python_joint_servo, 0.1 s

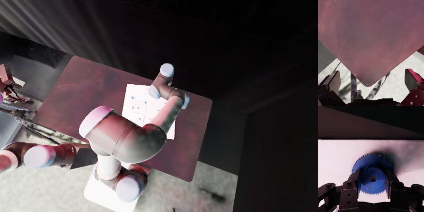R joints -193 -61 101 -129 -90 -25, 621 -256 40, 0 1 -100, 21 -98 -1, 31. L joints -169 -117 116 -90 -90 53, 271 440 298, 0 0 -100, -67 -75 0, 85. Camera 216 -334 976, 29 9 -95, 30 -96 0
right.servo_j([-3.368, -1.073, 1.757, -2.252, -1.568, -0.436])
right.gripper.move(0.031)
left.servo_j([-2.949, -2.038, 2.030, -1.566, -1.569, 0.922])
left.gripper.move(0.085)

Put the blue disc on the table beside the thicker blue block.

right.servo_j([-3.353, -1.153, 1.758, -2.172, -1.568, -0.421])
right.gripper.move(0.000)
